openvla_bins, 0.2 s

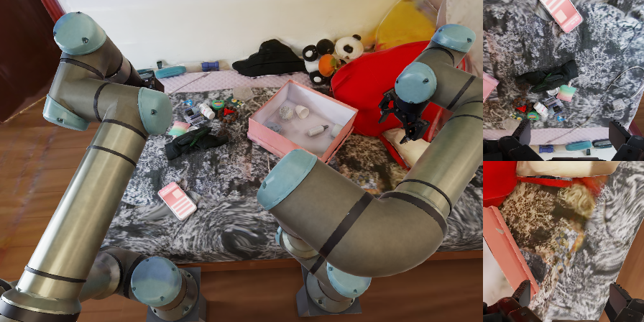R 456 -87 850, 2 57 82, 41 75 -52, 88. L -279 -176 791, 1 14 99, -100 4 1, 88. Camera 980, -3 -57 -82

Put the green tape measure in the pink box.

128 128 128 128 128 128 255 144 92 153 117 128 128 255
